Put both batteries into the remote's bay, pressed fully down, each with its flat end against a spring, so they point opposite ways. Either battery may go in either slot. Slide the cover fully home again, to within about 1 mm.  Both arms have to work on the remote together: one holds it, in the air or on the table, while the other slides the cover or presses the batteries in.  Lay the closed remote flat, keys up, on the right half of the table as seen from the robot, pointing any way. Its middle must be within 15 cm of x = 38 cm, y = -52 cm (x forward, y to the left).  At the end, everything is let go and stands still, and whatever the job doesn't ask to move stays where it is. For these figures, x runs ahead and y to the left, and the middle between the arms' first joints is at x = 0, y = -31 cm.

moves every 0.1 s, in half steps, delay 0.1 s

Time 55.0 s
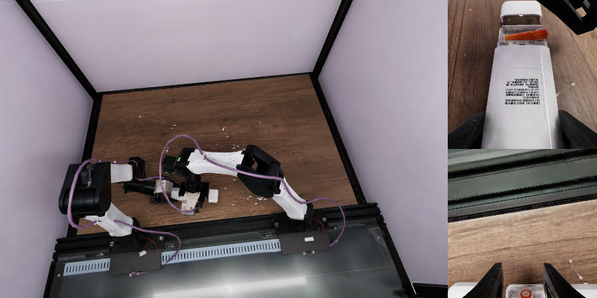C562 R471721305499591459400501503032 L451727319583556495494501400053

R494504513511502505500 L494508497
R497506512510502503500 L494508497
R497510510508500503500 L494508495497500506490
R497514510508500501500 L494508495
R499520510506500499500 L494508495
R499520510506500499500 L494508495
R499520508506500501500 L494508495
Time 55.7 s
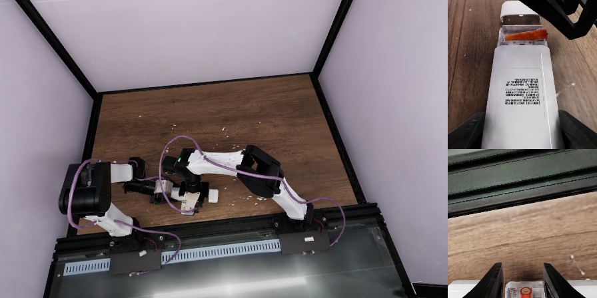C562 R471722306500592461400502505032 L451727319583556495494501400053

R497514510506500501500 L496508496
R497510510508500503500 L496508496499502506490
R497510510508500503500 L496508496
R497510510508500503500 L494508497
R497508508506500503500 L494508497
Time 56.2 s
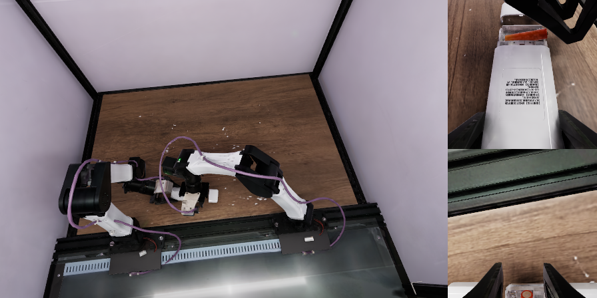C562 R471724306500592461400502505032 L451727319583556495494501400053

R497504506 L494508497
R498500504 L494508495
L494508495
L494508495
R500496498 L494508495
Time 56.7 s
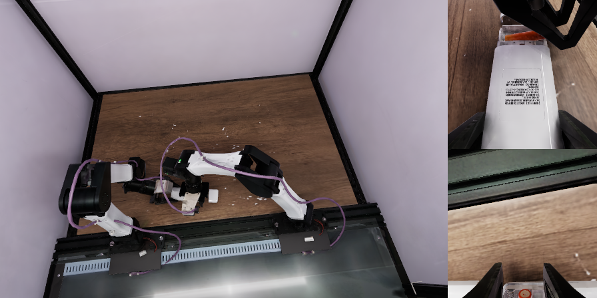C562 R471725307500593463400501505032 L451727319583556495494501400053

R500496498 L494508495497500506490
R500496498 L496508496497500506490
R500494498 L496508496497502506490
R500496498 L496508496
R500496500 L494508497
R500496500 L494508497
R498494500500500500468 L494508497
R498494500500500500468 L494508495
R498496500500500500482 L494508495
R498494500 L494508495
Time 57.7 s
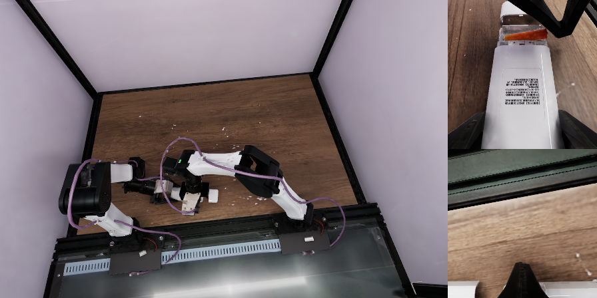C562 R471725307500593463400502505000 L451727319583556495494501400053

R498496500 L494508495497500506490
R498496500 L494508495
R497494506500502502500 L496508496497500506490
R496492514500504502500 L496508496
R498492522502506504500 L496508496
R497492526502508504500 L494508497
R496494532502510504500 L494508497
R498494538502510504500 L494508497
R496494538501510506500 L494508495
R497496542504510504500 L494508495
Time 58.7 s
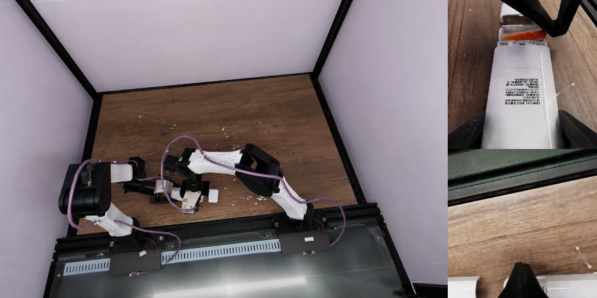C562 R471725309499593462400502508000 L451727319583556495494501400053

R497496544506510505500 L496508496
R497498544507510505500 L496508496
R497500546507508505500 L496508496
R497504546508508503500 L494508497
R497508546510508503500 L494508497
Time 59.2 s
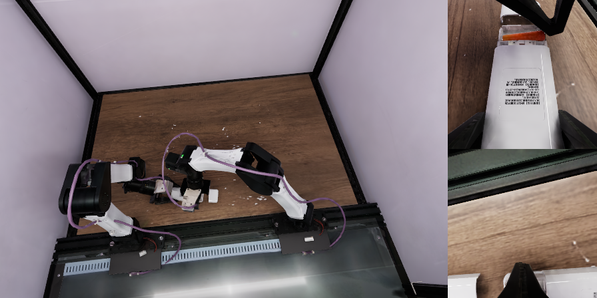C562 R471724310497591460401501510000 L451727319583556495494501400053

R497510544510506501500 L494508497
R497510540510506501500 L494508495
R497510540510506501500 L496508496
R497510540510506501500 L496508496
R497510540510506501500 L496508496
R497510540510506501500 L494508497
R498510538510504501500 L494508497
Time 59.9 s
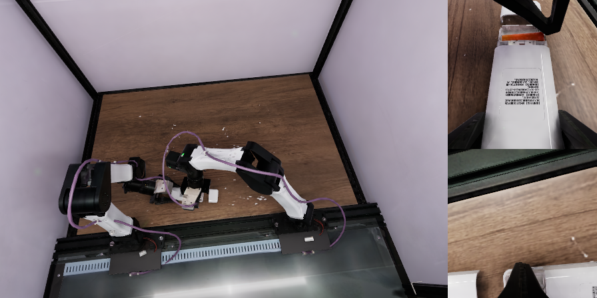C562 R471724311496592460401501512000 L451727319583556495494501400053

R497510526508502501500 L494508497
R494508499 L494508495
R494506481 L494508495
R496506481 L496508496
R498506482 L496508496
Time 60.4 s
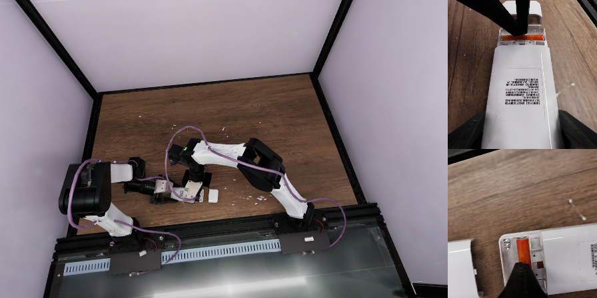C562 R472725318494594466401500515000 L451727319583556495494501400053

R498506482 L496508496
R498506484 L494508497
R499506488 L494508497
R501506492 L494508497
R501506494 L494508495
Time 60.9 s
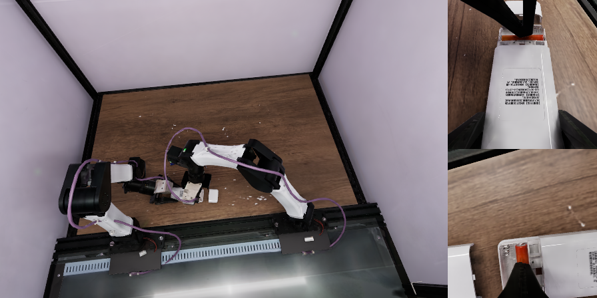C562 R471725317495594466401499514000 L451727319583556495494501400053

R501506494 L496508496
R501488494 L496508496
R501470494 L496508496
R498442504498506500500 L494508497
R494412513500512500500 L494508497
R486410535500526498500 L494508497
R482424550500540496500 L494508495
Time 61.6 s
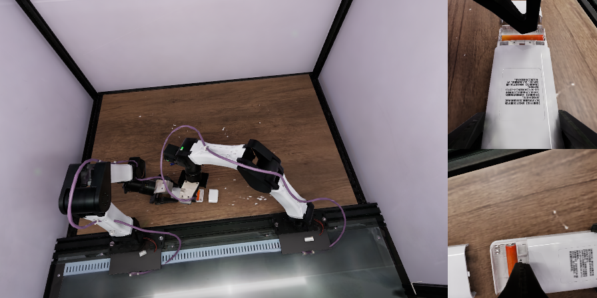C562 R468720317492594465401497514000 L451727319583556495494501400053

R481448560499552494521 L496508496
R484472573497560490521 L496508496
R483484579497564492527 L496508496
R477482580497566494510 L494508497
R473482579498566496506 L494508497
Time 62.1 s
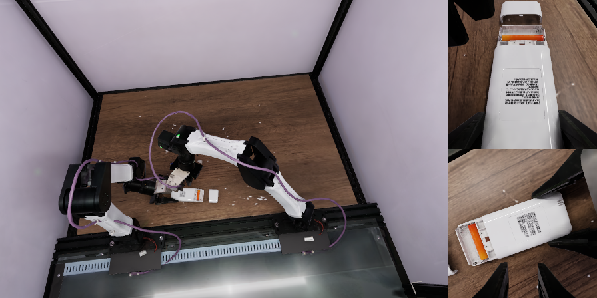C562 R460714326484594469408498539026 L451727319583556495494501400053

R466482583498566500500 L494508497
R466490585498566500500 L494508497
R468494587498566500500 L494508497
R464498590498566502500 L496508496
R464498586498562504500 L496508496
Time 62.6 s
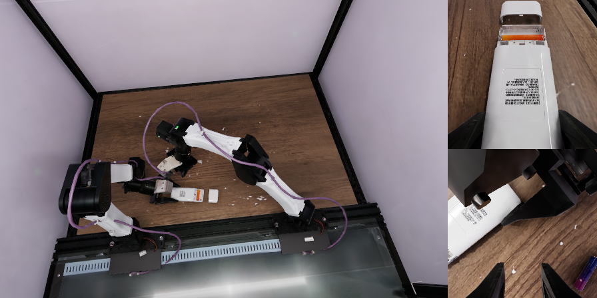C562 R452716338477593473426501568029 L451727319583556495494501400053

R474494573499550506500 L496508496
R480490568501544506500 L494508497
R483486562501540506500 L494508497
R479482562503536508500 L494508497
R481484558503532508500 L494508495
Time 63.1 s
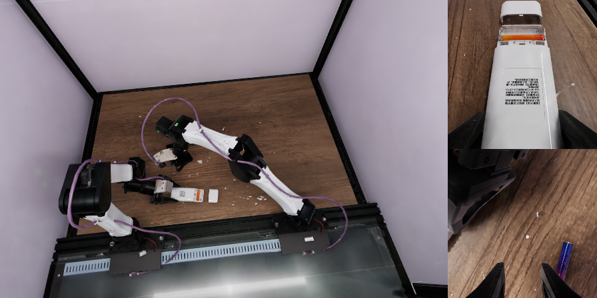C562 R447720345471593477445504583029 L451727319583556495494501400053

R488484553503528506500 L496508496
R492482549505524507500 L496508496
R492478549505522507500 L496508496
R492478549505522507500 L494508497
R492480553505522507500 L494508497
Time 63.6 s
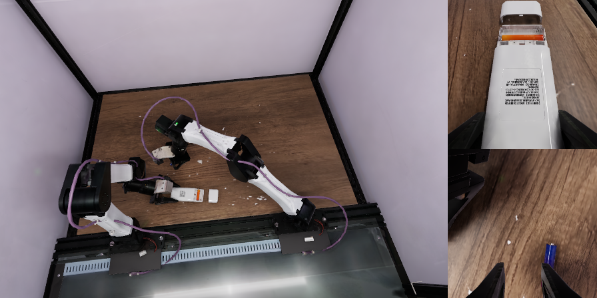C562 R444722348468592479453504588029 L451727319583556495494501400053

R496482550505520507500 L494508497
R499480544505518507500 L494508497
R501474540507514507500 L494508495
R502474536507512505500 L496508496
R506474535506510505500 L496508496
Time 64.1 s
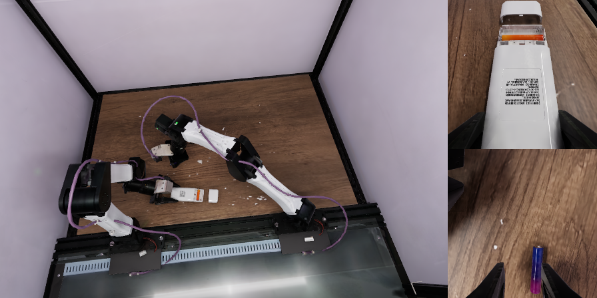C562 R443723351466592480458504591029 L451727319583556495494501400053

R506476535506510505500 L496508496
R506476533506508505500 L494508497
R503476527506506505500 L494508497
R498478514506504503500 L494508497
R496478504506500503500 L494508495
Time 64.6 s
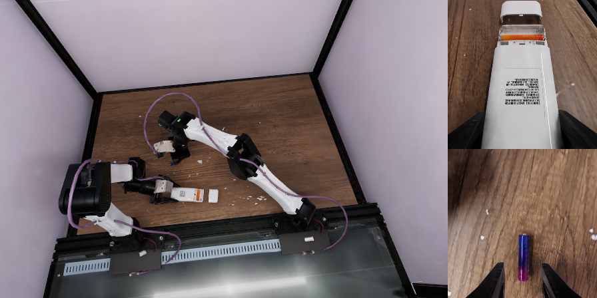C562 R444723355465592482462504592029 L451727319583556495494501400053

R492478499506498503500 L496508496
R493478495 L496508496
R494480495 L496508496
R499488494 L494508497
R501492494 L494508497
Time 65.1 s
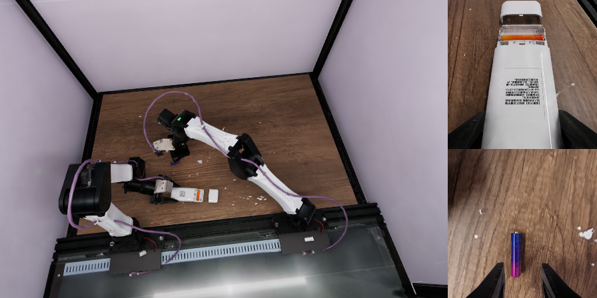C562 R444721356464592485463501593029 L451727319583556495494501400053

R501492494 L494508497
R501494494 L494508495
R501496494 L496508496
R501500494 L496508496
R500500496 L496508496
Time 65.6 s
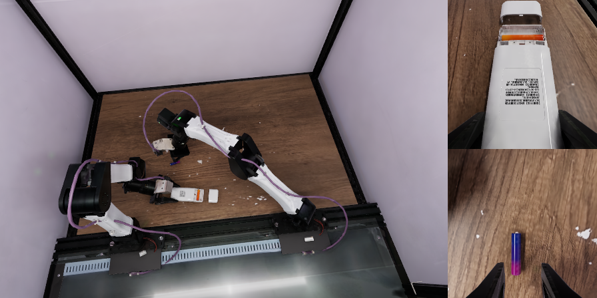C562 R444720356464592485463501593029 L451727319583556495494501400053

L494508497
L494508497
R502504500 L494508497
R502506500 L494508495
R502506500 L496508496
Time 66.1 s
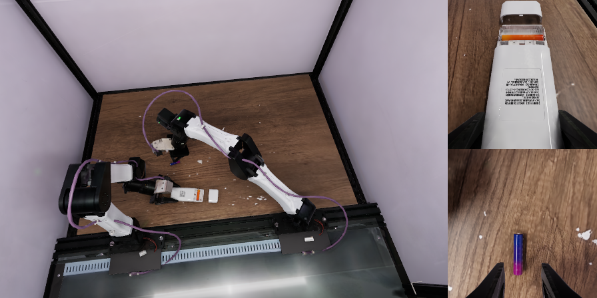C562 R444719356464592485462501593029 L451727319583556495494501400053

R502506500 L496508496
R502506500 L496508496
R502506500 L494508497
R500522496498504500500 L494508497
R499536492498506500500 L494508497
R497542490498508502500 L494508497
R486526496502508504500 L496508498
R476514501503506508495 L496508496
R471504505505506509495 L496508496
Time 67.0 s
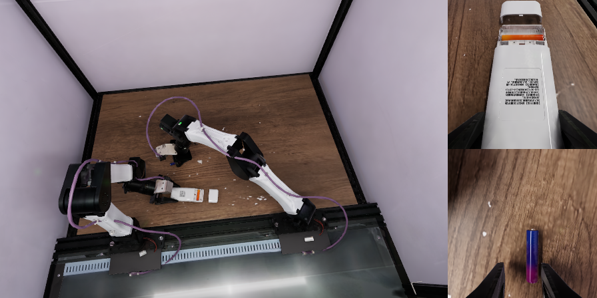C562 R446726353467593483463504593028 L451727319583556495494501400053

R477510503503504506500 L494508497
R484514502502504504500 L494508497
R486522500 L494508497
R488528501 L494508497
R488530499 L496508498
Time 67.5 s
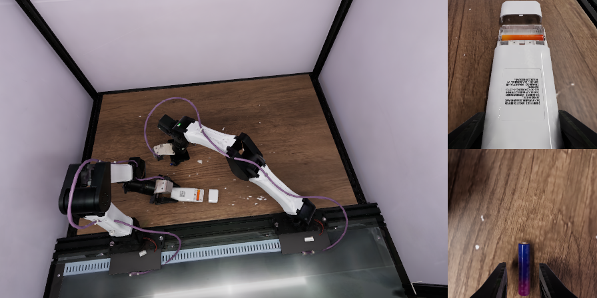C562 R443726354463592485463501593025 L451727319583556495494501400053

R490530497 L496508496
R494532497496504498500 L496508496
R496532498496506498500 L494508497
R496532500496506498500 L494508497
R496532500496504498500 L494508497
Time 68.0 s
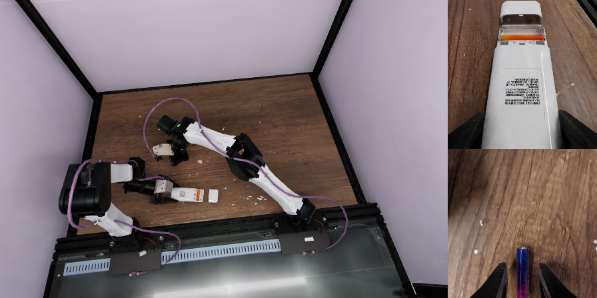C562 R442726354462591485463500593025 L451727319583556495494501400053

R498530498496504496500 L496508498
R498530498 L496508498
R500530498 L496508498
R500526498 L494508497
R498512500 L494508497
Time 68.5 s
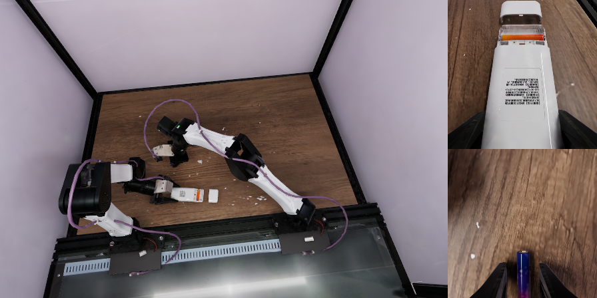C562 R442728354463592485465501594025 L451727319583556495494501400053

R498506502 L494508497
R500506502 L494508497
R502504500 L496508498
R504506498 L496508498
R504504498 L496508498
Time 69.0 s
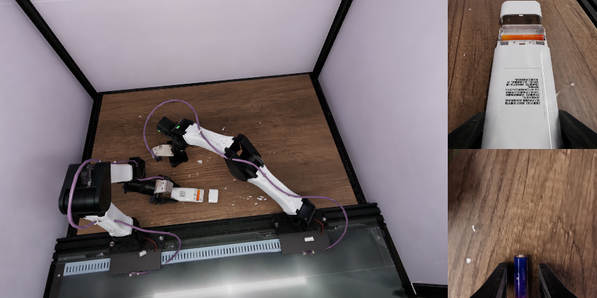C562 R441729354463592485465501594025 L451727319583556495494501400053

R504504498 L494508497
R504504498 L494508497
R504504498 L494508497
R504504498 L494508497
R504504498 L496508498
R504504498500500500481 L496508498
R504504498500500500481 L496508498
R504504496500500498489 L494508497
R506504497 L494508497
R506504497 L494508497
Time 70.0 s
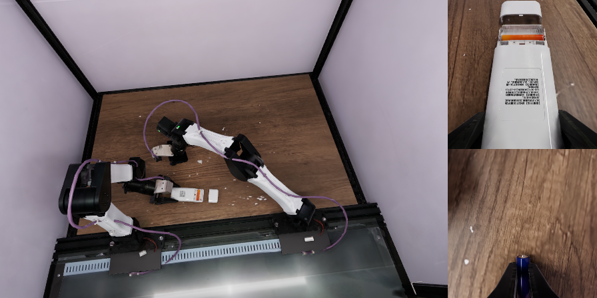C562 R441729354462591486465501594009 L451727319583556495494501400053

R505504494 L496508498
R511486495 L496508498
R514470498 L496508498
R525438497498504496491 L494508497
R537404496498506496491 L494508497
R539398490499520490504 L494508497
R538392486499532488500 L494508497
